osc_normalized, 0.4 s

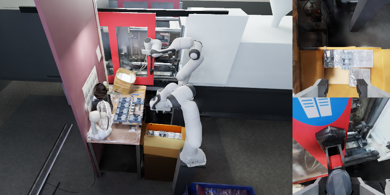R 378 -584 465, -13 -50 -85, -97 24 0, 31. L 253 4 147, -2 -1 -100, -100 3 2, 41. Camera 306 1344 1460, 5 -76 -64, -100 -7 0

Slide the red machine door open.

[0.243, 0.001, 0.000, 0.001, 0.000, 0.024, 0.35, 0.000, 0.000, 0.000, 0.000, 0.000, 0.000, -0.07]
